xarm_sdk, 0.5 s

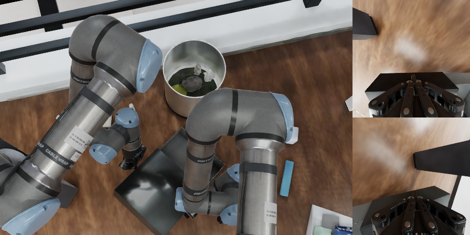R 173 -206 125, -62 27 -74, -73 16 67, 0. L 229 63 128, -34 -19 -92, 93 -22 -30, 1. Camera 121 -185 1597, 24 13 -96, 49 -87 0
right.set_servo_cartesian([173.0, -205.8, 125.3, 138.1, 5.6, -107.6])
right.set_gripper_position(1)
left.set_servo_cartesian([229.2, 63.4, 127.8, -162.0, 14.3, 81.3])
left.set_gripper_position(6)

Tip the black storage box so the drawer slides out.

right.set_servo_cartesian([186.5, -215.2, 95.0, 145.7, 6.8, -102.3])
right.set_gripper_position(0)
left.set_servo_cartesian([213.4, 48.1, 97.0, -169.5, 15.5, 84.6])
left.set_gripper_position(0)
